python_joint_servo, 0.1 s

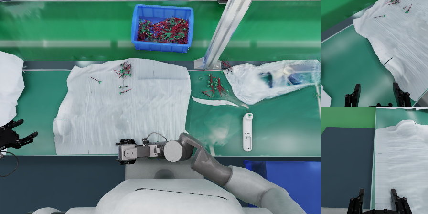R joints 3 22 -61 -111 -7 29 34, 156 177 17, -4 84 -54, 100 4 0, 51. L joints 70 44 -62 -103 -32 8 -65, 234 490 103, 57 -44 -70, -61 -79 0, 64. Camera 152 13 854, 21 1 -98, 1 -100 -1
right.servo_j([0.048, 0.379, -1.067, -1.933, -0.123, 0.514, 0.601])
right.gripper.move(0.051)
left.servo_j([1.225, 0.760, -1.079, -1.797, -0.552, 0.136, -1.142])
left.gripper.move(0.064)

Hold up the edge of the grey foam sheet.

right.servo_j([0.044, 0.379, -1.069, -1.910, -0.125, 0.494, 0.594])
right.gripper.move(0.050)
